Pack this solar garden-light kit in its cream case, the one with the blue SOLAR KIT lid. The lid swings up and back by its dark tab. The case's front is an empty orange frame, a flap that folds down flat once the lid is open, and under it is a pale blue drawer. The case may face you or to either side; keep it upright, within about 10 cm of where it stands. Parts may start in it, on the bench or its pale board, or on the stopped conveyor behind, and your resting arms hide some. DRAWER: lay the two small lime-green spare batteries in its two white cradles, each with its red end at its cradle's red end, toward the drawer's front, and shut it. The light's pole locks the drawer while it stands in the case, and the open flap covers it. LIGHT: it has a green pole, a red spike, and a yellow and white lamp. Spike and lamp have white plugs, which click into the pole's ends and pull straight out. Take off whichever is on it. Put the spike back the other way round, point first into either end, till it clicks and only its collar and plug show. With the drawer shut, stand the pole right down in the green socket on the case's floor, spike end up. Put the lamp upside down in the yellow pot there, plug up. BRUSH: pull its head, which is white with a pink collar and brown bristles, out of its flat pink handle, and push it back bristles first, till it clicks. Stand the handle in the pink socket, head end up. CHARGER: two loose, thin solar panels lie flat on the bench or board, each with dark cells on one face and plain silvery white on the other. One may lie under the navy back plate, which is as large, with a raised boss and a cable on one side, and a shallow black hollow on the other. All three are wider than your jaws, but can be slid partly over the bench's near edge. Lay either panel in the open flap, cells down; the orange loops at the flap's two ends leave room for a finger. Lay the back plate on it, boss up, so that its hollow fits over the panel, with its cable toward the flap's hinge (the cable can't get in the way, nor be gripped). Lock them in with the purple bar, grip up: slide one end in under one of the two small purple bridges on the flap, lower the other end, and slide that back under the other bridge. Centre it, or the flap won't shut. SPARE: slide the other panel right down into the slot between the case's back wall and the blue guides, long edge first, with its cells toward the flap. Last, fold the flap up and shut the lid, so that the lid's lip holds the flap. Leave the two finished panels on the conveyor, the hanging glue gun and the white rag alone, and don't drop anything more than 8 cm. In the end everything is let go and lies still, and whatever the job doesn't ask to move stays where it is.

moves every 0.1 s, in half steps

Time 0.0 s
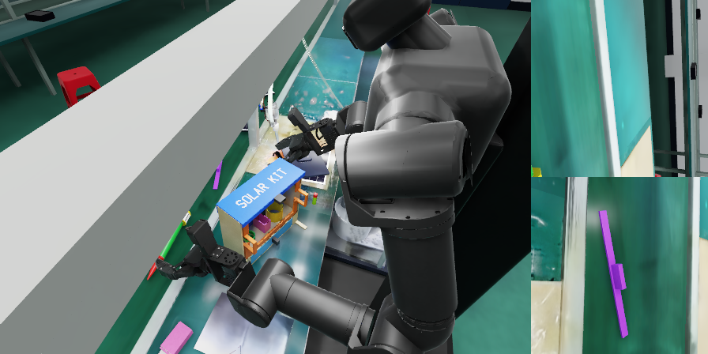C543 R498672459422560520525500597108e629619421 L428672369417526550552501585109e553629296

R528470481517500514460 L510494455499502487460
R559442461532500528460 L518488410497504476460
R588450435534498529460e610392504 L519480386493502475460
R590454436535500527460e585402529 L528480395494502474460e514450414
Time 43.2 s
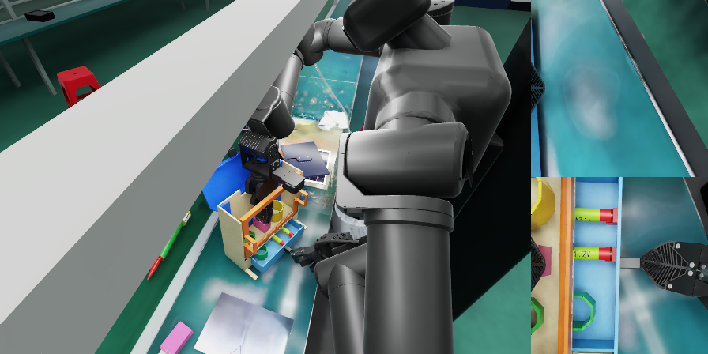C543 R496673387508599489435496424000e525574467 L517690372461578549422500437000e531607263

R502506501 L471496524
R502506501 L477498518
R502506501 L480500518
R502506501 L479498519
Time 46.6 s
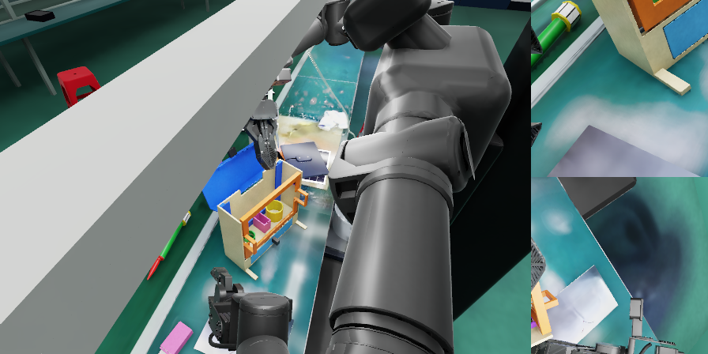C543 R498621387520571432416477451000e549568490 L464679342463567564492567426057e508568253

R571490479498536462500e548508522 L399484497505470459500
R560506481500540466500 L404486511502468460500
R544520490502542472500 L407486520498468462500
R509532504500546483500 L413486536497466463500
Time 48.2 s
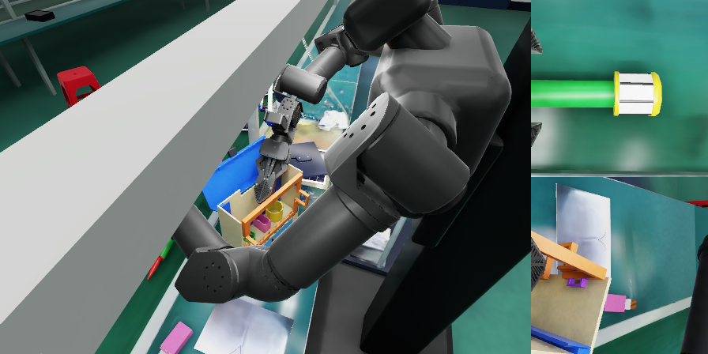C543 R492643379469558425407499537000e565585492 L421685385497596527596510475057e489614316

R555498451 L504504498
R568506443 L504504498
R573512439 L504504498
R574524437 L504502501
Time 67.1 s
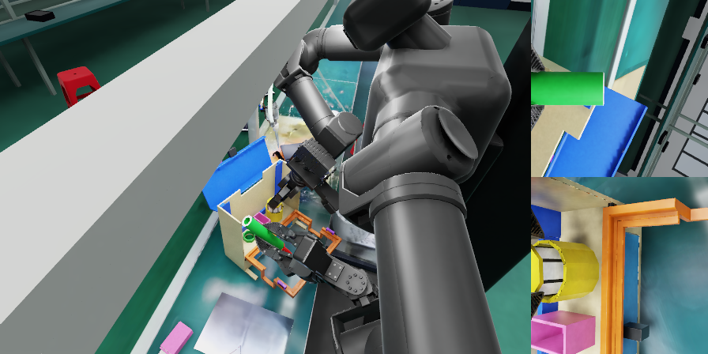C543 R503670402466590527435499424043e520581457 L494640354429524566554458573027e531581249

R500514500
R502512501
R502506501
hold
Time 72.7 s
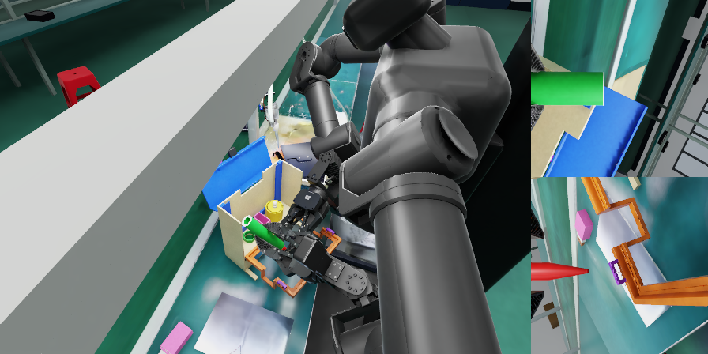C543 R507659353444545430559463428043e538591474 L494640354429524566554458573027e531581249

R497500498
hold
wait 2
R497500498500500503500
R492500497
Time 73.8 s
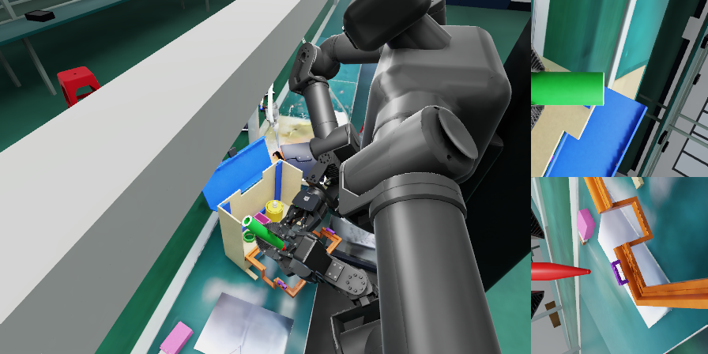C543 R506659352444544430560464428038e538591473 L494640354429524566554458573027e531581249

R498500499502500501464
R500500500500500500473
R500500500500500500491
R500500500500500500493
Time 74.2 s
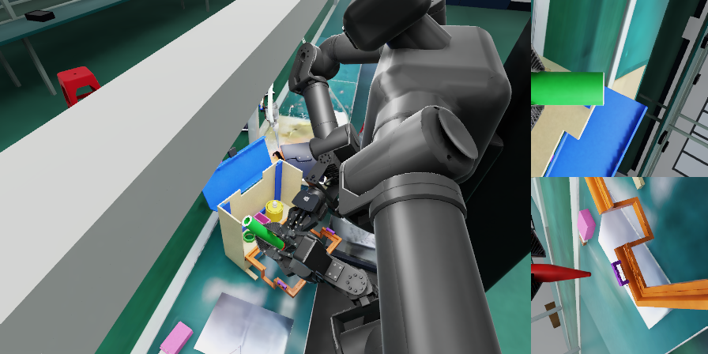C543 R506659352443545431560464428014e538591473 L494640354429524566554458573027e530581249

R500500500500500500493
R500500500500500500493
R507510500 L496492499
R513518502 L491486499
R518526503 L488482499
R519530504 L487482498
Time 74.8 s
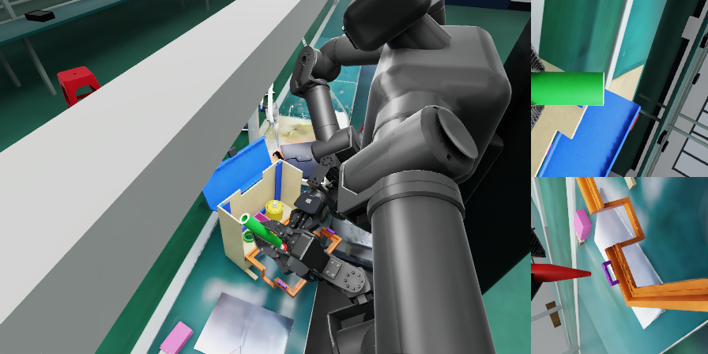C543 R508662352443544431560464428014e539593473 L493638354429523566554458573027e528579249

R513520502 L491488499
R509510501 L496496499
R507508500 L496494499
R509510501 L494492498
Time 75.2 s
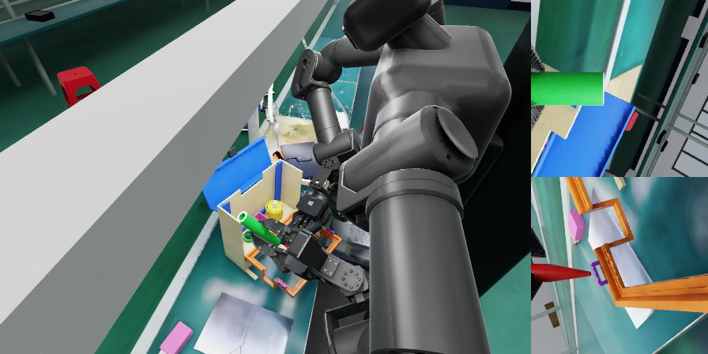C543 R509664352443544431560464428014e540595473 L492636354429523566554458573027e525578249

R510514503 L493490500
R509514501 L494492498
R504508501 L497496498
R504504501
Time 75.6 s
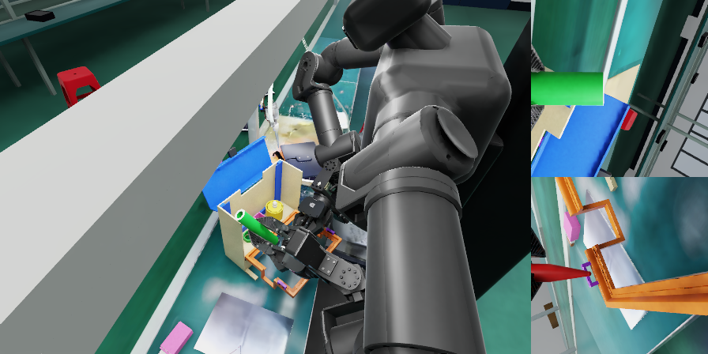C543 R511666353443544431560464428014e540596472 L491635354429523566554458573027e523576249

hold
hold
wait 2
L532502472480510503490
L563504442459522505490
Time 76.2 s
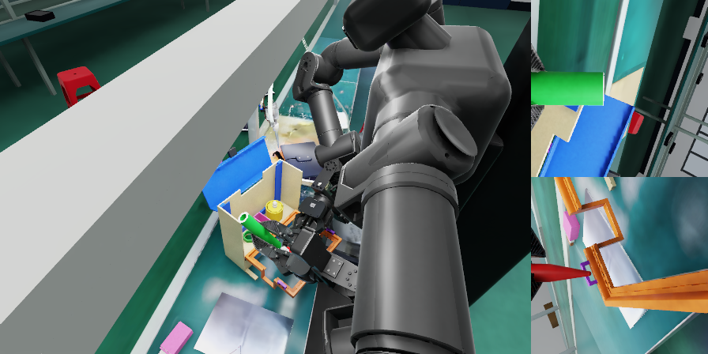C543 R511666353443544431560464428014e541595473 L494635349431528566558467575027e518572250

R492458519498500503490 L576514458451524507490
R485418538495500507490 L574522482450520511490
R477396550493502510490 L522530503470514525490
R477396553493502510490 L473536518486512537490
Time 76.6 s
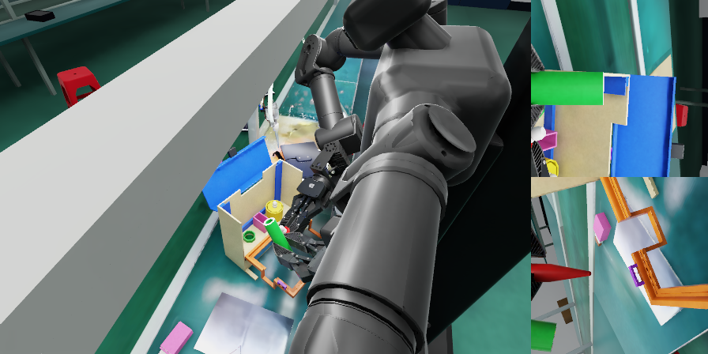C543 R508650360441539429561464429014e544586481 L503640347435537566570496571027e509566253

R479398551493502510490 L422536516499508546490
R477398550493502510490e557432558 L399530514509508546490
R477410543486508510490e567462547 L429516503506504529490
R471418538476514510490 L471504496502498511490
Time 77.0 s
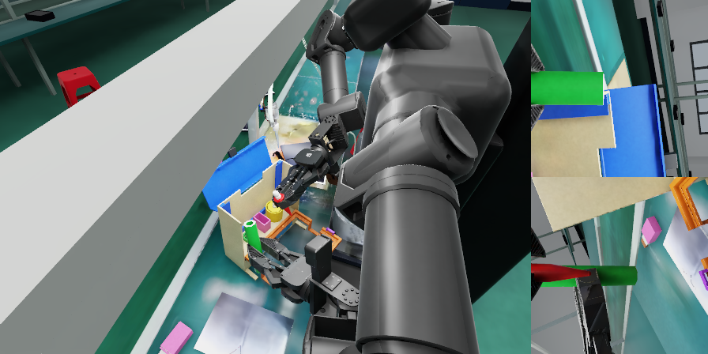C543 R504631369436529428561462431014e554577490 L490645349431519570572511568027e520575250

R474440526465518507490
R473456518457522509490
R472476505455524508490
R470486494454528506490
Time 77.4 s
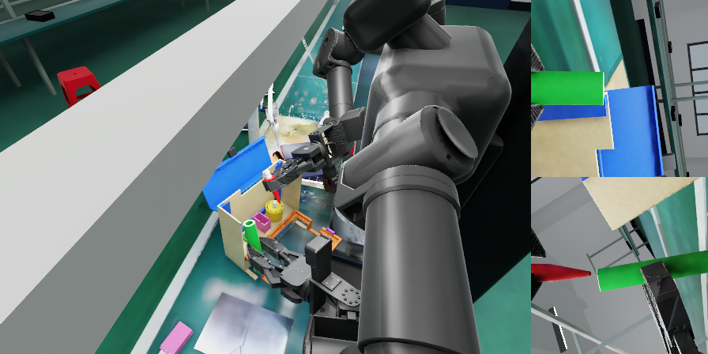C543 R497621372424502435554445436014e559589488 L489644349431519570572511569027e521575250

R466490478460528508490
R464496467468528507490
R457480457494518508490e489564443
R453466452519510511490e471514472
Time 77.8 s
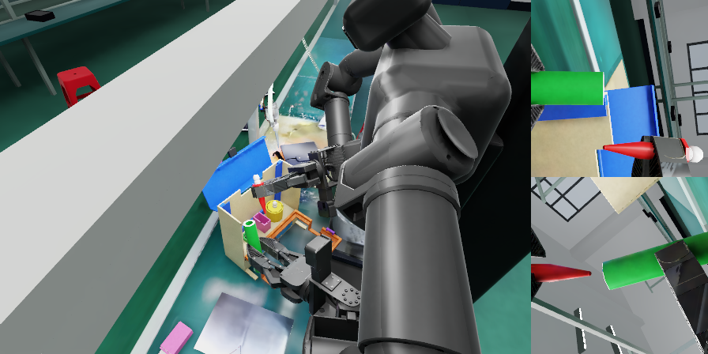C543 R489619365415490448547441434014e556605476 L489645349431519570572511569027e521575250

R448448456536506515490
R451444451546500515490
R473474461529498511490
R494506471510498507490
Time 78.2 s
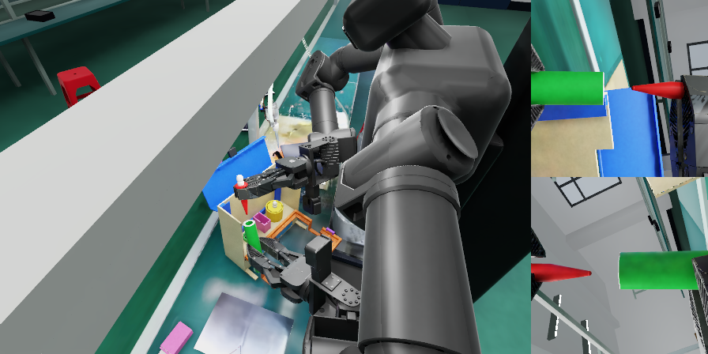C543 R482612358415495448550461422014e546600474 L489645349431519570572511569027e521575250

R502526487
R501512496
hold
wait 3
R501504498501500498490
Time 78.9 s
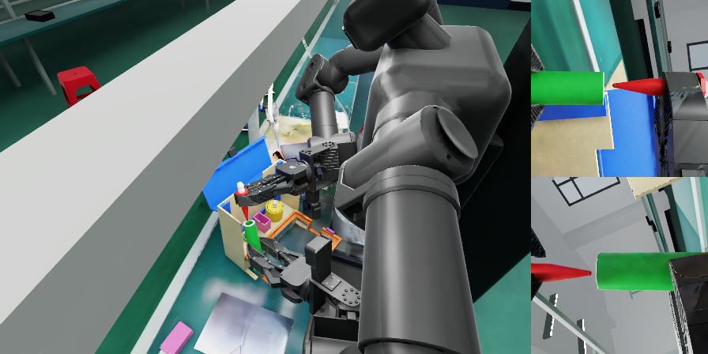C543 R482616356415496448550463422014e545601472 L489645349431519570572511569027e521575250

R501508498504498498490
R502510497504498498490
R502508497502498497490
R502512497
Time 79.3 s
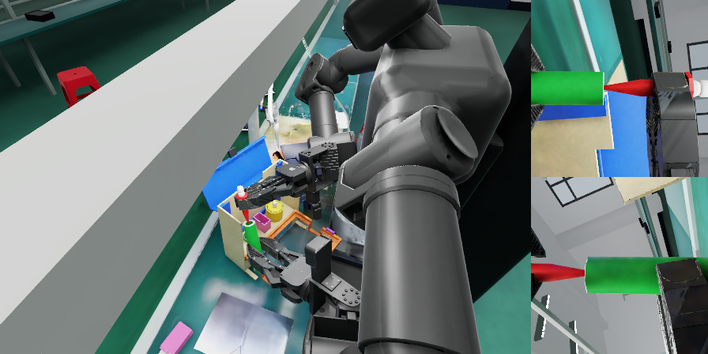C543 R482618356415499447550463421014e545601472 L489645349431519570572511569027e521575250

R503510495
R503510495
R505512493
R505512493
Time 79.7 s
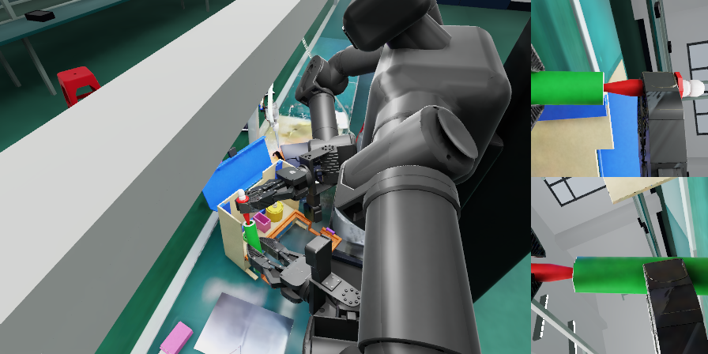C543 R483620355415499447550464421014e545602471 L489645349431519570572511569027e521575250

R503512495
R503510495
R503512495
R503510495
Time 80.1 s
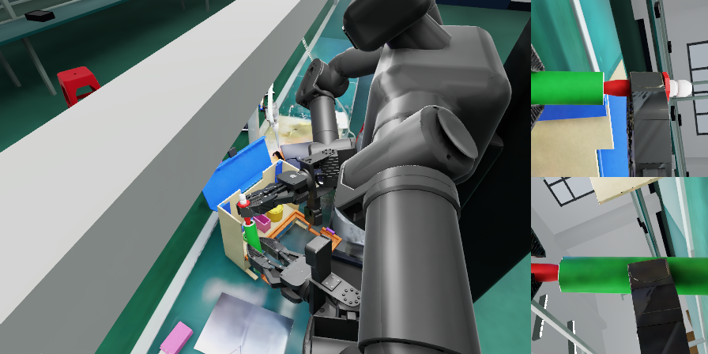C543 R483622354415499447550464421014e546604470 L489645349431519570572511569027e521575250

R503512495
R505512493
R503512495
R503512495
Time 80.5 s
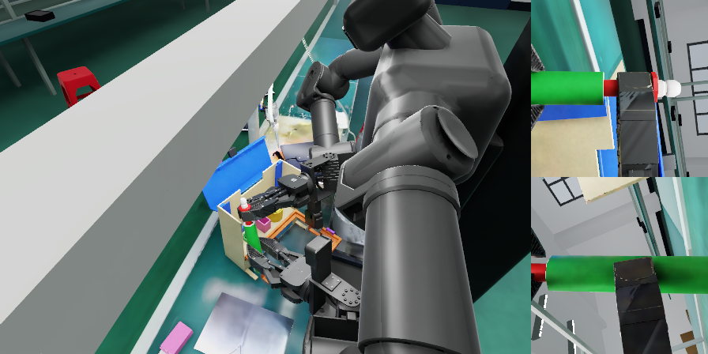C543 R484624353415499447550463421014e546605469 L489645349431519570572511569027e521575250

R503514495
R503514495
R501508498
R501506498
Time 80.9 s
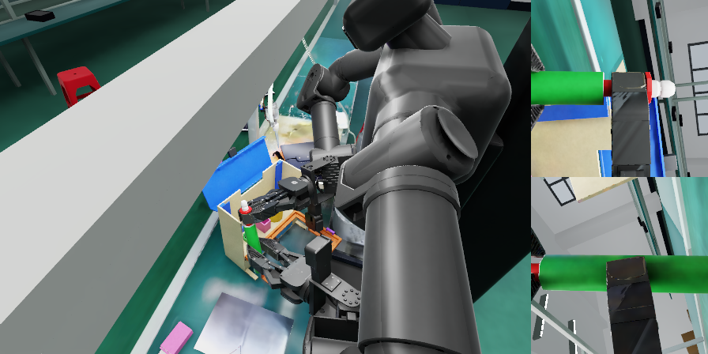C543 R484626353415499447550463422014e547606468 L489645349431519570572511569027e521575250

R501504498
R501504498
R501504498
R500504500
R502504501
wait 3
R500500500500500500525
R500500500500500500525
R500500500500500500520
R500496500500500500508 L498504496
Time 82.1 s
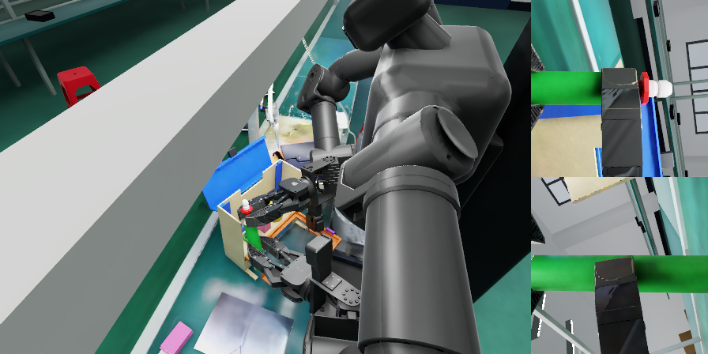C543 R485627352416500446550464421036e547606468 L490644349431518570572511568027e521575250

R500496500 L498504496
R499496502 L500504497
hold
hold
R498486503505496493500
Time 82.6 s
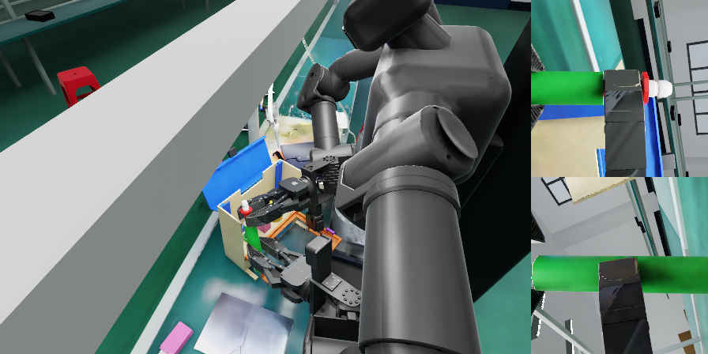C543 R484627353416501446550463421037e546604469 L489645349431518570572511569027e521575250

R495476507510492485500
R494468508520484472500
R495470507527478458500
R493458507529476459500
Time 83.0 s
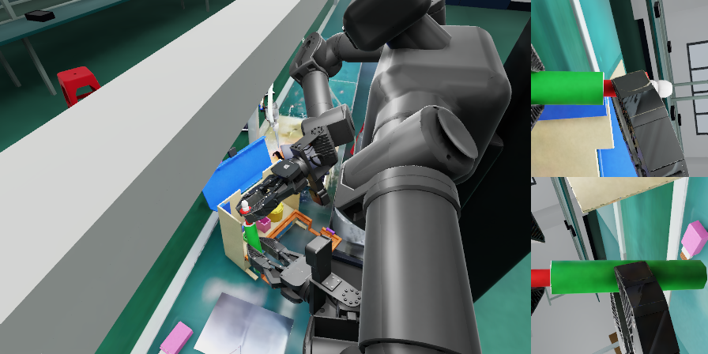C543 R484626354425528440548462421037e540589477 L489645349431518570572511569027e521575250

R491454506529476462500
R490456507531476460500
R487454508531476460500e464360485
R482462504518486481482e479422485
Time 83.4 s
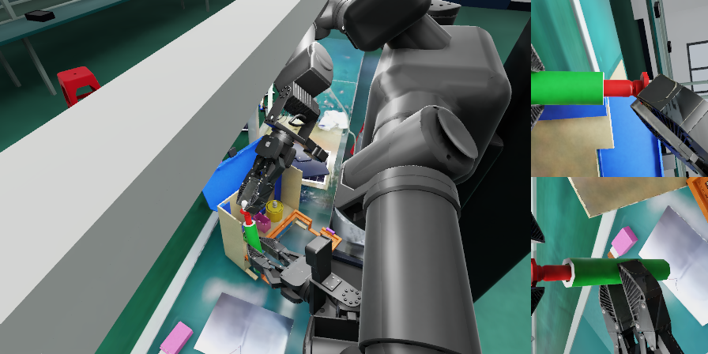C543 R485620356453565440549462421035e531559478 L489645349431518570572511569027e521575250

R477470498503498502482
R500500497500498500486
R501502498500498500495
hold
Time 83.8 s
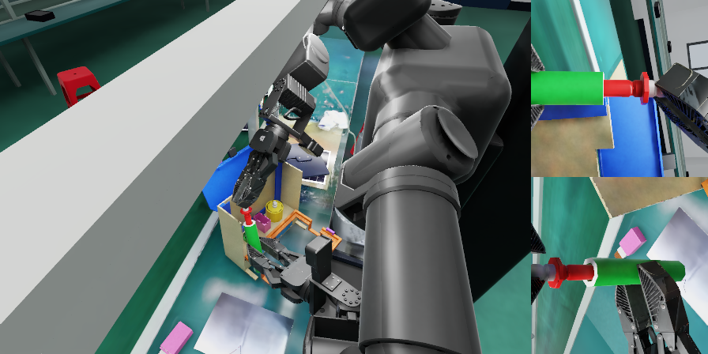C543 R483618356453565440550463422020e531557477 L489645349431518570572511569027e521575250

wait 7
R502506497 L498492503
R503514495 L497486505
R503518495 L497482508
R505522496 L497478508
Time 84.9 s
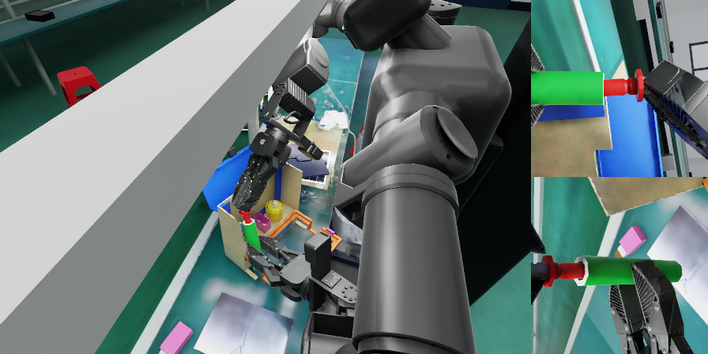C543 R483620354453564439551463422020e530558476 L489643349431519569572511569027e518574250

R508524496 L496474509
R506522495 L497478510
R506520495 L497478510
R508522496 L496474512
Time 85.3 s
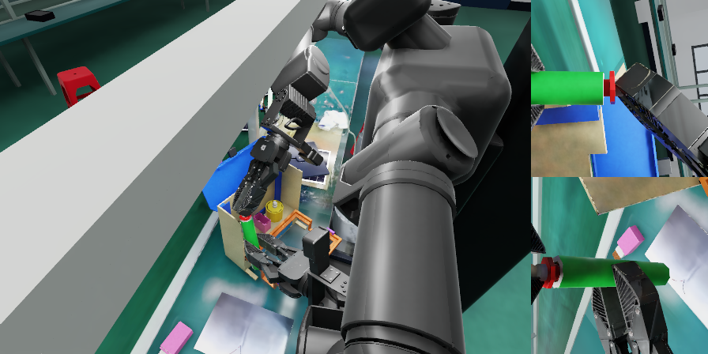C543 R483623353452564439551464422020e529560476 L488641349430521568571512569027e515572251

R512528494 L497468518
R516534494 L499460522506504502490
R521536495502500494500 L501454526508506503490
R525540496503498492500 L502450531510506503490
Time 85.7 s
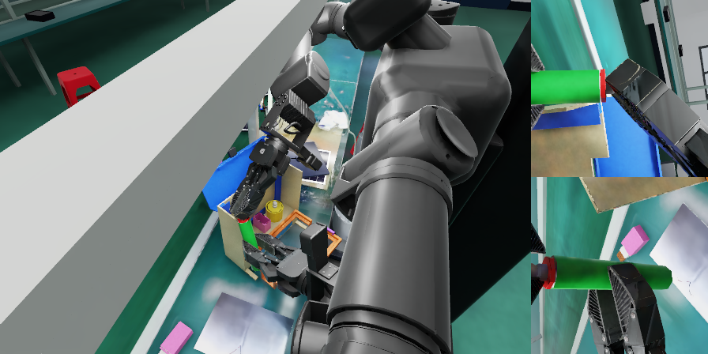C543 R482624352450562439550463422020e529563475 L487641349430524567571514569027e511568252

R525538496505498493500 L500456527510504503490
R528542495505496493500 L502454528512506504490
R532546496504496491500 L504454530514506505490
R500500500500500500500 L500500500500500500490
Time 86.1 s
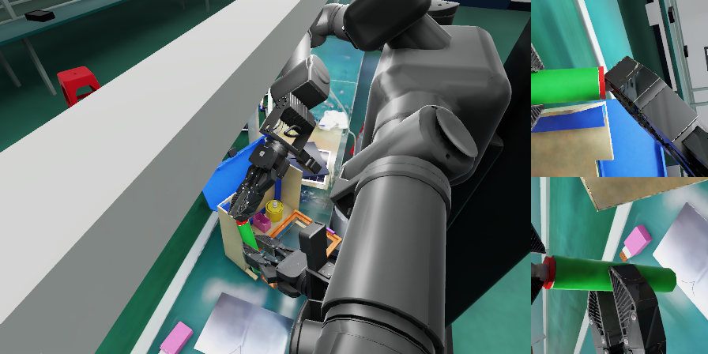C543 R481625351449561439550464422020e528564474 L487641348430526566570514570028e509567253

R500500500 L500500500
R504506501 L499494504
R504506501 L499494504
R504504501 L499492504
R504504501 L499492504
R504504501501500498481 L499492504
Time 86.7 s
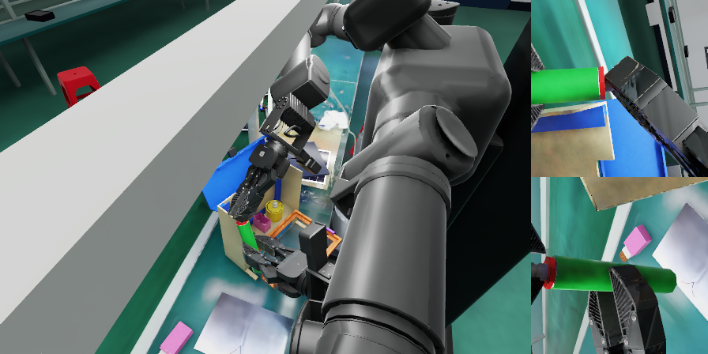C543 R481625351449561439550464422017e528564474 L487641348430526566570514570027e509568253

R504504501501500498481 L499494504
R503504500500500497487 L501494506
R503504500500500497487 L501494506
R504504501500500500487 L499494504
